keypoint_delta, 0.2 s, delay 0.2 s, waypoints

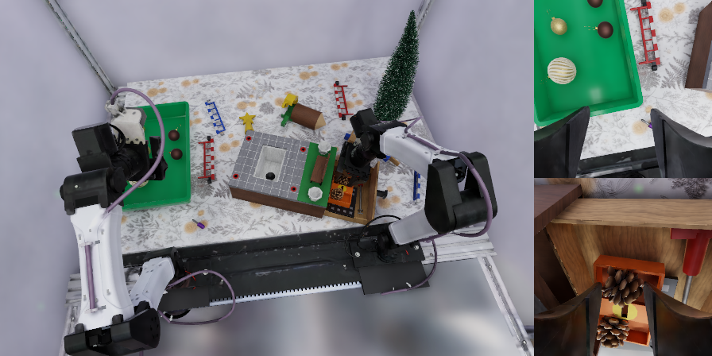R 223 833 422, -17 97 14, 93 21 -30, 44. L -302 631 369, 6 66 75, 100 -1 -7, 63. Camera 881, -2 89 46, 100 2 0

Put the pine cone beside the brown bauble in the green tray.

R500499500542509484460491510 L500500500505500499497500501
